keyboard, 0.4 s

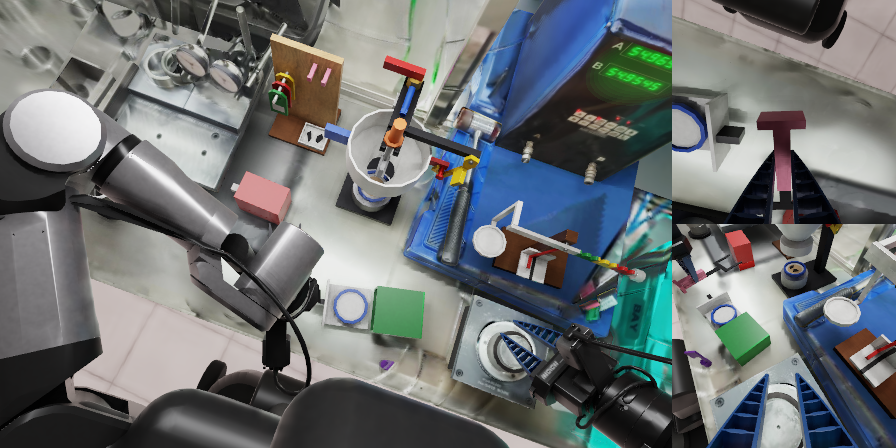R 324 709 16, -49 67 56, 75 -1 67, 26. L -47 812 82, 0 100 0, -100 0 -1, 14. Camera 882, 6 96 26, 100 -6 0

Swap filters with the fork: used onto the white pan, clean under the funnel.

L> d11 w12 e17 x14
